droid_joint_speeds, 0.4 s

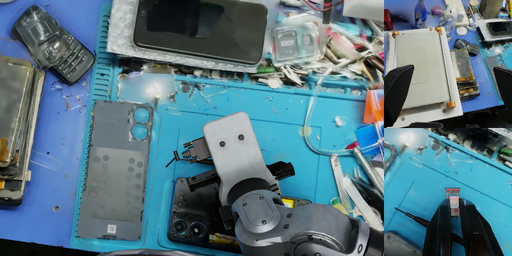R joints -30 -41 56 -32 74 32 -58, 211 -52 16, 61 22 -76, 34 -94 1, 8. L joints 61 56 110 -32 -83 63 -47, 150 288 272, 77 -27 -58, -32 -95 2, 82. Camera 147 -5 860, 9 -1 -100, 2 -100 1

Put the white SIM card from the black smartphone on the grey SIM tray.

[-0.01, 0.01, 0.00, 0.02, 0.00, 0.00, 0.00, 0.95, 0.00, 0.00, 0.00, 0.00, 0.00, 0.00, 0.00, 0.00]
